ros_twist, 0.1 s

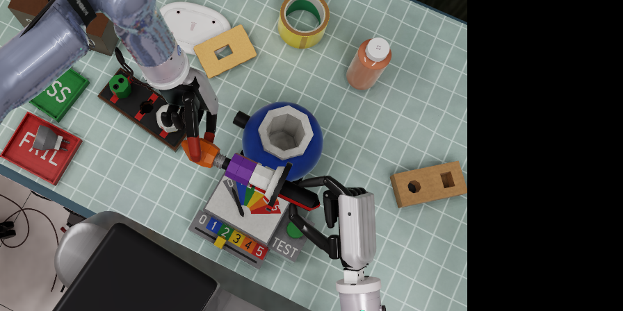R 382 -59 297, -3 100 3, 91 2 41, 25, tips -12 73 144, -28 113 143, -27 76 81, -46 83 80, -63 89 75. L 375 95 294, -65 -69 -31, 46 -3 -89, 34, tips 13 67 143, 28 117 141, 26 80 79, 43 81 74, 61 89 69. Camera 230 -36 1109, 19 10 -98, 47 -88 0

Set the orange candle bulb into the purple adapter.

right_twist: {linear: {x: 0.000, y: 0.000, z: 0.000}, angular: {x: 0.00, y: 0.00, z: 0.00}}
right_gripper: {position: 0.000}
right_thumb: {thumb_x: 0.000, thumb_y: 0.000, thumb_z: 0.000}
right_index: {index_x: 0.000, index_y: 0.000, index_z: 0.000}
right_middle: {middle_x: 0.000, middle_y: 0.000, middle_z: 0.000}
right_ring: {ring_x: 0.000, ring_y: 0.000, ring_z: 0.000}
right_little: {little_x: 0.000, little_y: 0.000, little_z: 0.000}
left_twist: {linear: {x: 0.005, y: -0.014, z: 0.006}, angular: {x: 0.00, y: 0.00, z: 0.00}}
left_gripper: {position: 0.000}
left_thumb: {thumb_x: 0.000, thumb_y: 0.000, thumb_z: 0.000}
left_index: {index_x: 0.000, index_y: 0.000, index_z: 0.000}
left_middle: {middle_x: 0.000, middle_y: 0.000, middle_z: 0.000}
left_ring: {ring_x: 0.000, ring_y: 0.000, ring_z: 0.000}
left_little: {little_x: 0.000, little_y: 0.000, little_z: 0.000}
